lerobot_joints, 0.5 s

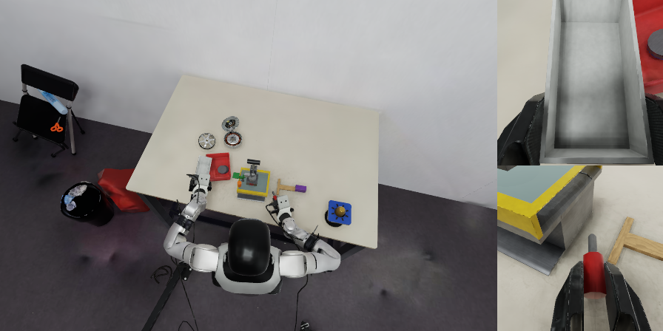R joints -17 -57 55 -18 55 -3 -29, 314 -107 45, 88 33 -34, 36 -93 1, 17. L joints -23 49 -20 -8 -53 44 31, 378 238 70, 86 14 -49, -1 -96 -28, 60. Camera -149 8 1193, 48 1 -88, 6 -100 2
{"right_j1.pos": -17.0, "right_j2.pos": -57.2, "right_j3.pos": 55.2, "right_j4.pos": -18.2, "right_j5.pos": 55.0, "right_j6.pos": -2.8, "right_j7.pos": -29.1, "right_grip.pos": 20, "left_j1.pos": -23.2, "left_j2.pos": 49.4, "left_j3.pos": -19.7, "left_j4.pos": -8.4, "left_j5.pos": -53.0, "left_j6.pos": 43.7, "left_j7.pos": 31.3, "left_grip.pos": 73}

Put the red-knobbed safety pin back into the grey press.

{"right_j1.pos": -10.4, "right_j2.pos": -74.7, "right_j3.pos": 51.0, "right_j4.pos": -41.6, "right_j5.pos": 58.5, "right_j6.pos": -4.6, "right_j7.pos": -34.1, "right_grip.pos": 0, "left_j1.pos": -4.2, "left_j2.pos": 51.9, "left_j3.pos": -9.2, "left_j4.pos": -36.1, "left_j5.pos": -75.5, "left_j6.pos": 49.6, "left_j7.pos": 37.5, "left_grip.pos": 22}
